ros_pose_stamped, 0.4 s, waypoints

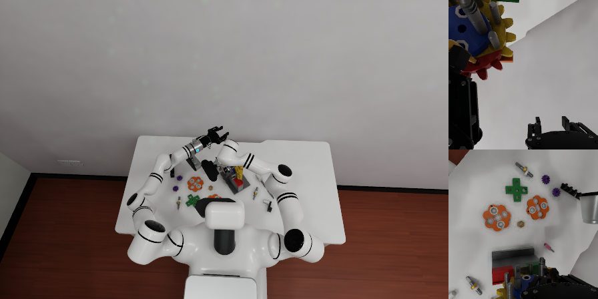R 415 35 219, 27 12 -96, 79 54 29, 9. L 561 29 307, 63 -76 -12, 76 64 -4, 42. Camera -157 -18 1373, 50 3 -87, 4 -100 -2
right_pose: {position: {x: 0.4149, y: 0.0354, z: 0.2189}, orientation: {x: 0.463, y: 0.874, z: 0.117, w: 0.093}}
right_gripper: {position: 0.0095}
left_pose: {position: {x: 0.5613, y: 0.0293, z: 0.3073}, orientation: {x: 0.304, y: 0.685, z: -0.293, w: 0.593}}
left_gripper: {position: 0.0421}

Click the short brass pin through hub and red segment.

right_pose: {position: {x: 0.4205, y: 0.0278, z: 0.2202}, orientation: {x: 0.466, y: 0.872, z: 0.118, w: 0.092}}
right_gripper: {position: 0.0000}
left_pose: {position: {x: 0.5612, y: 0.0293, z: 0.3072}, orientation: {x: 0.304, y: 0.685, z: -0.294, w: 0.593}}
left_gripper: {position: 0.0412}
